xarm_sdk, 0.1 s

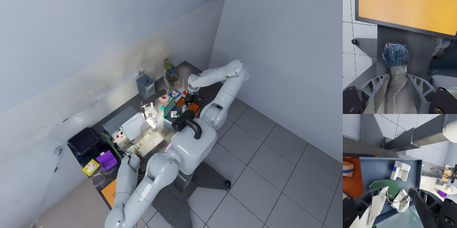R 256 -274 190, -10 51 -86, -16 84 52, 45. L 197 265 18, 0 -6 -100, 99 11 0, 33. Camera -181 348 1260, 38 -41 -83, -72 -69 1
right.set_servo_cartesian([256.3, -274.0, 189.5, 148.8, -0.1, -169.2])
right.set_gripper_position(491)
left.set_servo_cartesian([196.8, 265.4, 18.3, -179.9, 3.4, 96.3])
left.set_gripper_position(360)

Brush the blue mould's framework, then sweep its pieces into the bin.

right.set_servo_cartesian([256.1, -274.2, 189.4, 148.7, 0.0, -169.2])
right.set_gripper_position(362)
left.set_servo_cartesian([195.6, 285.8, 27.1, -176.8, 2.7, 93.4])
left.set_gripper_position(253)
